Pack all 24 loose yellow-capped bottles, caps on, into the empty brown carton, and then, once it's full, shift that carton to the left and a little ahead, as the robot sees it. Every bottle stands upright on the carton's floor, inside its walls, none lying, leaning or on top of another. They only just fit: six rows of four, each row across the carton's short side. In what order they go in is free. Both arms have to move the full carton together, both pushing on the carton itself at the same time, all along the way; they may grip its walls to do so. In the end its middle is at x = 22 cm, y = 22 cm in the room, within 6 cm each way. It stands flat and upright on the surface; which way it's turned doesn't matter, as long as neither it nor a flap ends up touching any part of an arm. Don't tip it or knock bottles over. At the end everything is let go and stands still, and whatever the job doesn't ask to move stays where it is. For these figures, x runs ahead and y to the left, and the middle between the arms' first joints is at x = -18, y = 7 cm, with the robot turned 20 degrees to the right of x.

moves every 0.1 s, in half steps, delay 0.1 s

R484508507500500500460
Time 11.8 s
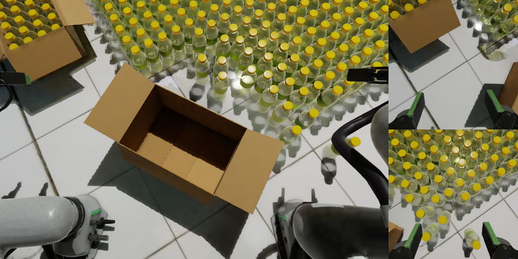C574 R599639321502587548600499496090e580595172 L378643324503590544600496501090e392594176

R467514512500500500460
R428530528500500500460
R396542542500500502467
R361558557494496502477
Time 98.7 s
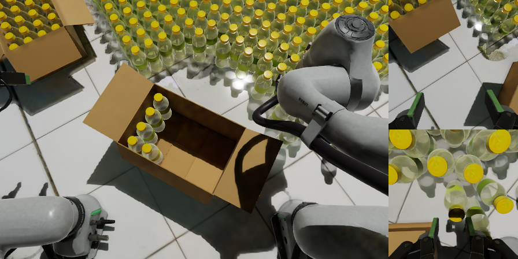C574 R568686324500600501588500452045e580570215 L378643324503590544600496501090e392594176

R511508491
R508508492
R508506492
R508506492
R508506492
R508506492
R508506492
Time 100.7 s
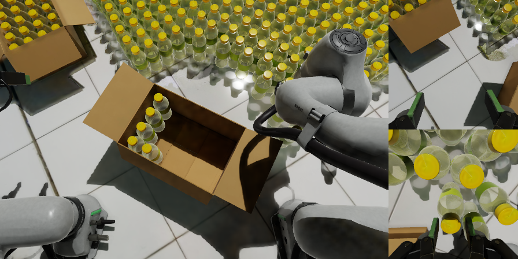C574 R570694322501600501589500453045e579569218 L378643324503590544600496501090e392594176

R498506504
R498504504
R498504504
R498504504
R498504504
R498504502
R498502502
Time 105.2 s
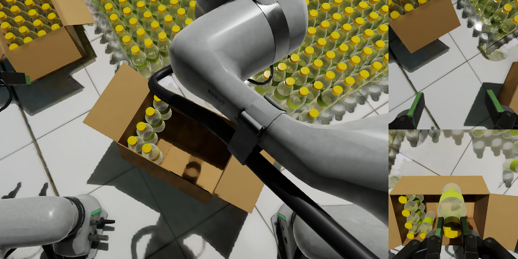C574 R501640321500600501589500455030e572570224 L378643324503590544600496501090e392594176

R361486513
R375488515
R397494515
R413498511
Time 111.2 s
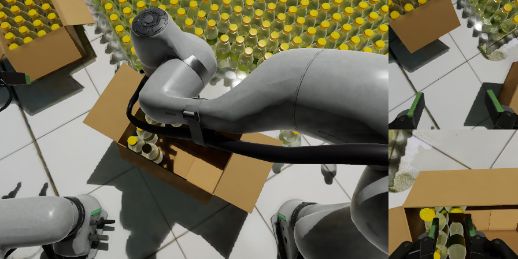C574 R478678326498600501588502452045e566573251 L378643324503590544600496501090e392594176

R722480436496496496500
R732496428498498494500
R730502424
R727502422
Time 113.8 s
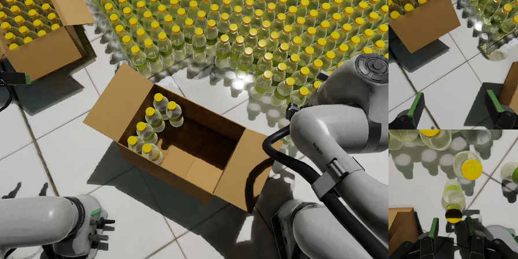C574 R574687302500600500588500453045e581580190 L378643324503590544600496501090e392594176

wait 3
R500510498
R500524498
R500536498
R500546498
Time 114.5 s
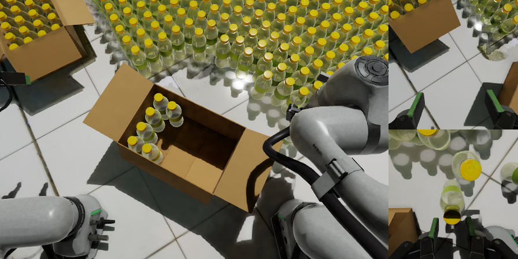C574 R575688302500600500588500453045e580580190 L378643324503590544600496501090e392594176

R498544500
R496538502
R494524502
R494514502
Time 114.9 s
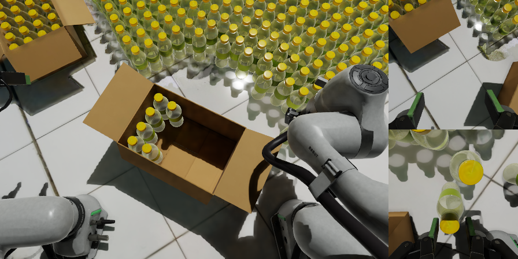C574 R576694301500600500588500453045e580578192 L378643324503590544600496501090e392594176

R494508504
R494506504
R494504504
R494504502
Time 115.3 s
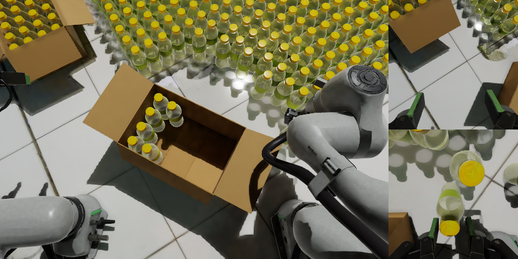C574 R576695301500600500588500453045e580578194 L378643324503590544600496501090e392594176

R494504502
R494504502
R494504502
R494504502
R494504502
R494504502
R494502502
R494500502
R494498504
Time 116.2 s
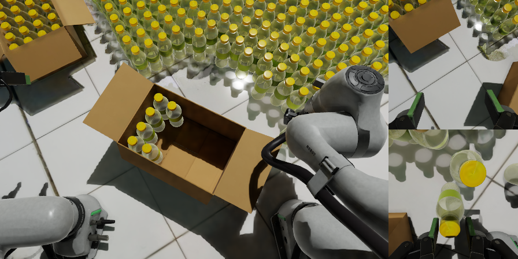C574 R575695301501600499589499454045e580577195 L378643324503590544600496501090e392594176

R494496504
R494496504
R496496502
R496496502
R496496502
R496496502
R496496502
R496496502
R496498502
hold
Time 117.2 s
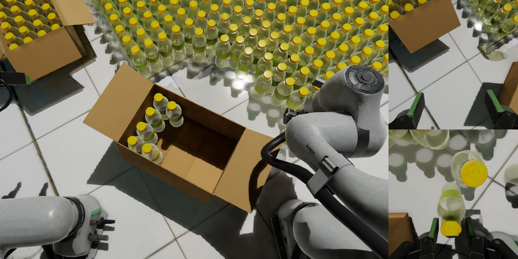C574 R575695302500600500588500453045e580577195 L378643324503590544600496501090e392594176

hold
hold
hold
R500500500500500500460
R500498500500500500460
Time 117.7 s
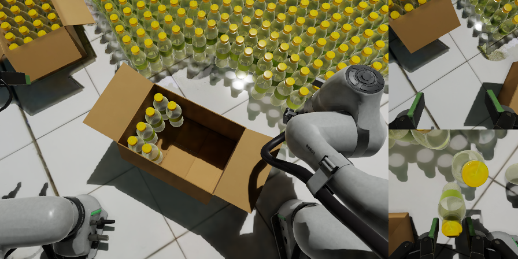C574 R575695302500600500588500453042e580577195 L378643324503590544600496501090e392594176

R500498500500500500460
R500498500500500500467
R500480498500500500470
R500462498500500500470
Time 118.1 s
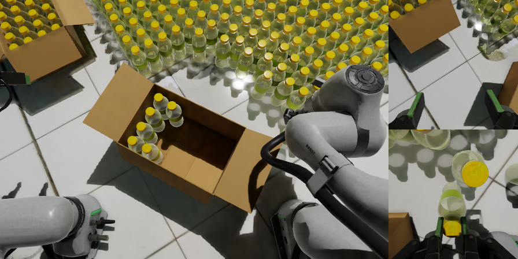C574 R575695302500600500588500453030e580577194 L378643324503590544600496501090e392594176

R500422498500500500470
R500384500
R502338500
R506308498
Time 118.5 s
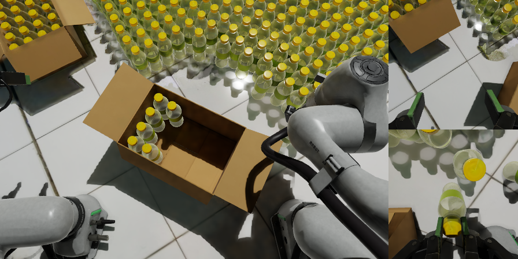C574 R573684302500600498589499454030e580580190 L378643324503590544600496501090e392594176

R512290497
R516284493
R516286493
R512290493
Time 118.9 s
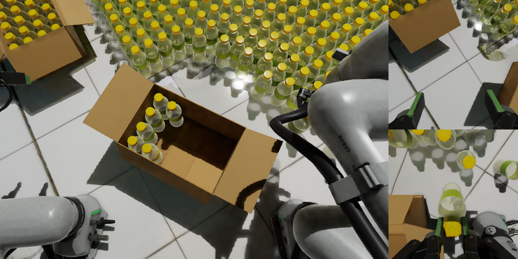C574 R572655302498600500589502454030e580584184 L378643324503590544600496501090e392594176

R474310495498504496490
R438328497498504496490
R386380498496506496490
R342424498496506496490
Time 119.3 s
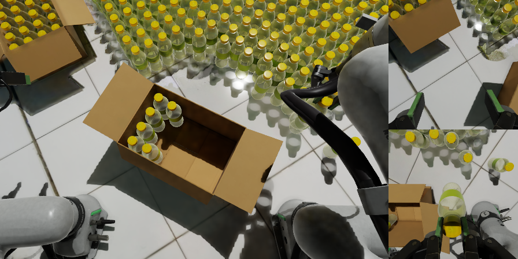C574 R566632302499600502589502455030e579584184 L378643324503590544600496501090e392594176

R320460496494506496490
R314478496494506498490
R314484496494506498490
R316482500496506500490
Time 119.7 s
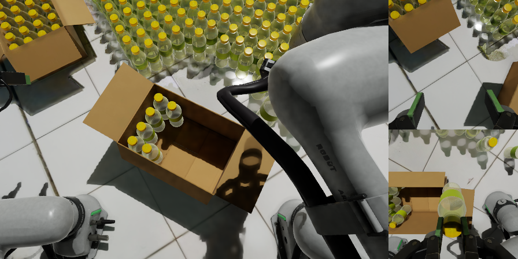C574 R539627300500600501589500455030e576580190 L378643324503590544600496501090e392594176

R316482504498506500490
R311480510500506500490
R309480512500506500490
R307480512500506502490
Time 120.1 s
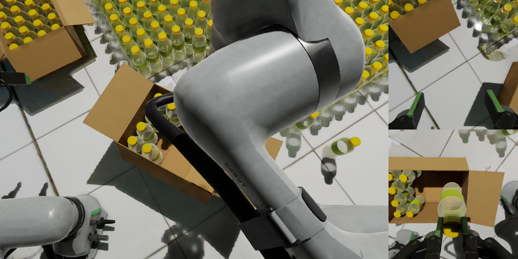C574 R506627298502600500590499456030e572575201 L378643324503590544600496501090e392594176

R305480514500508502490
R309480520500508502490
R322494525500508502490
R332508527500506502490
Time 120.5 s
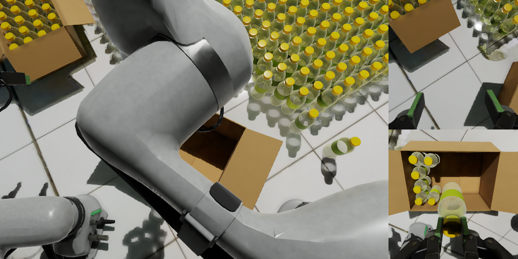C574 R481628297502600501590499456030e568572216 L378643324503590544600496501090e392594176

R382538528498506504490
R423564526496506504490
R463572524498508504490
R487572521502508500490
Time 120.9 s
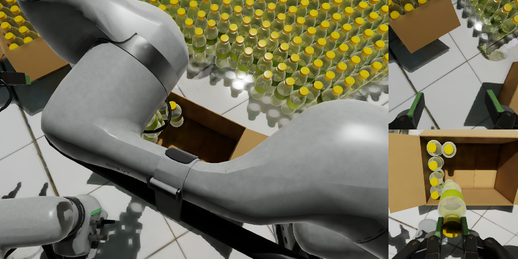C574 R462637298500600497590499456030e565570236 L378643324503590544600496501090e392594176

R497556514506506498490
R503540510508506496490
R504520508510506497490
R503506510510506499490
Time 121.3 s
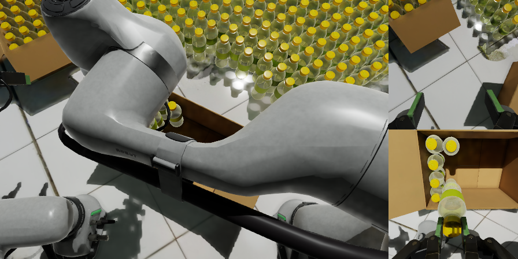C574 R461645298500600495589498455030e565571241 L378643324503590544600496501090e392594176

R503500512510506499490
R505496512510506499490
R505496512510506497490
R505496510510506497490
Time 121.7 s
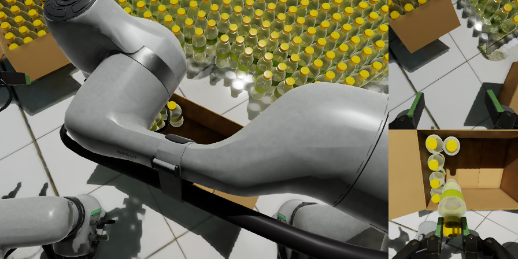C574 R461646298499600496589499455030e565571241 L378643324503590544600496501090e392594176

R505496510510506497490
R505496510510506497490
R507496510510506497490
R507496512510506497490
R507496512510506499490
R507496512510506499490
R507496512510506497490
R507496510508506496490
R507496510508506496490
R507496510508506496490
R507496510508506496490
R507496510508506496490
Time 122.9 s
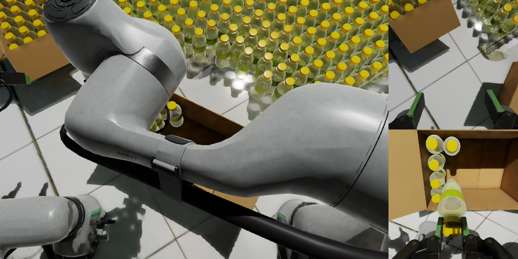C574 R461646299499600496589499455030e565571241 L378643324503590544600496501090e392594176

R506496508508504498490
R506494506506502498490
R504494504
R504496506
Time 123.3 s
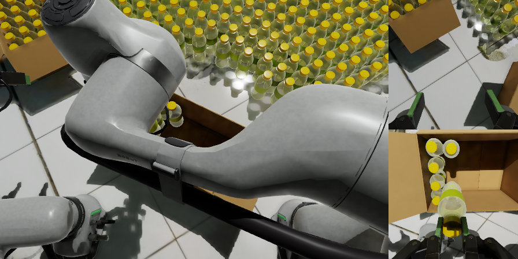C574 R461646299500600498589499454030e565571241 L378643324503590544600496501090e392594176

R504496504
R504496504
R504496504
R504514504
R504530506
R504560504
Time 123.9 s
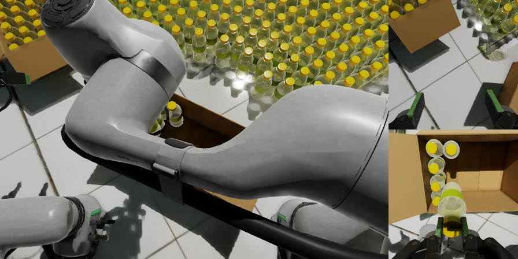C574 R461647300500600499589499453030e565571241 L378643324503590544600496501090e392594176

R504584504
R502600502
R502608502
R500608502
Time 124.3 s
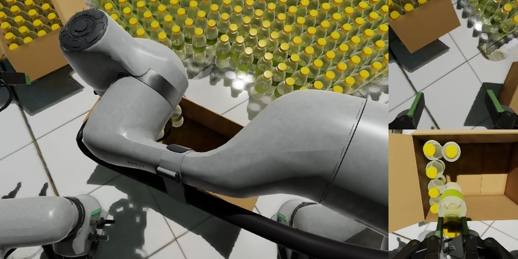C574 R462657300501600500588499453030e565571242 L378643324503590544600496501090e392594176

R498608500
R496608500
R494608500
R494602498
